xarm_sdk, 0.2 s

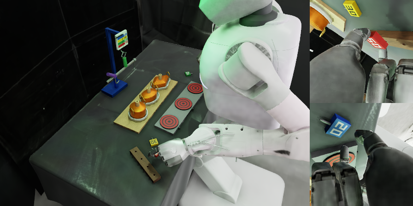R 196 -257 43, -21 22 -95, -73 -68 1, 25, tips -44 -79 198, -41 -111 197, -24 -79 95, -4 -82 90, 15 -87 80. L 233 354 57, 52 -22 -83, 38 93 0, 30, tips -46 78 196, -46 119 197, -25 78 98, -4 80 93, 15 85 83. Camera -16 879 870, 32 -66 -68, -90 -43 -2
right.set_servo_cartesian([196.0, -257.3, 42.8, 179.7, 17.9, -47.0])
right.set_gripper_position(228)
right.move_thumb(-44.0, -78.7, 197.6)
right.move_index(-41.2, -111.4, 196.5)
right.move_middle(-23.8, -79.3, 95.3)
right.move_ring(-4.0, -81.5, 90.3)
right.move_little(15.0, -87.0, 80.5)
left.set_servo_cartesian([232.8, 354.0, 57.3, -179.8, 34.2, 157.9])
left.set_gripper_position(275)
left.move_thumb(-46.0, 77.7, 195.8)
left.move_index(-45.8, 119.4, 196.8)
left.move_middle(-25.3, 78.3, 97.7)
left.move_ring(-4.0, 79.8, 93.2)
left.move_little(14.8, 84.7, 82.9)

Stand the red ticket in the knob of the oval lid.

right.set_servo_cartesian([196.1, -257.3, 42.7, 179.7, 17.9, -47.0])
right.set_gripper_position(253)
right.move_thumb(-43.7, -79.4, 197.4)
right.move_index(-40.9, -110.5, 196.2)
right.move_ring(-4.0, -81.5, 90.4)
left.set_servo_cartesian([232.8, 354.3, 56.9, -179.9, 34.2, 157.9])
left.set_gripper_position(0)
left.move_middle(-25.2, 78.2, 97.8)
left.move_ring(-4.1, 80.0, 93.1)
